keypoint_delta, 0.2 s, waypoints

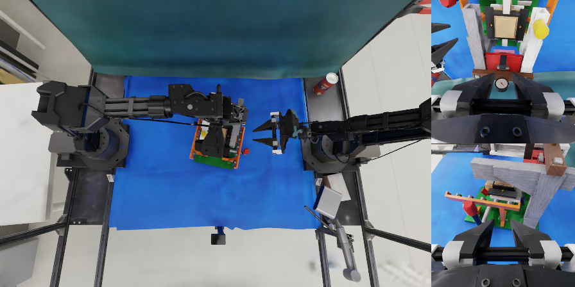R 169 673 174, -91 42 1, 1 -1 100, 28. L 32 559 212, 11 96 27, -98 6 19, 30. Camera 801, 2 98 21, 100 -2 0

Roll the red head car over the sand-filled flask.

R500501500500499496500499505 L512499505482500497490506492
